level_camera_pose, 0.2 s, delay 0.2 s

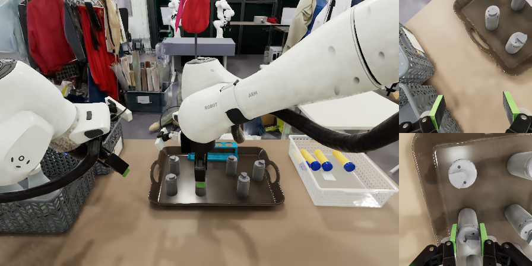R 7 472 535, 1 100 0, 8 0 100, 35. L -225 390 496, 21 85 48, 84 9 -53, 85. Camera 532, 0 51 86, 100 0 0
R502618384501600500508500600035 L444598374521585548584509447085

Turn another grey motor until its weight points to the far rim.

R502618384500600500450500586000
